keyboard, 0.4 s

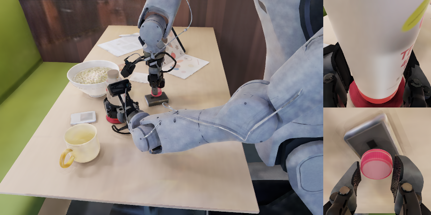R -23 537 824, 1 100 -1, 14 0 99, 40. L -166 528 734, -57 10 82, 82 0 57, 67. Camera 591, 0 60 80, 100 0 0

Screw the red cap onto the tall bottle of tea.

R> a28 r30 w7 q13 x40 L> x40
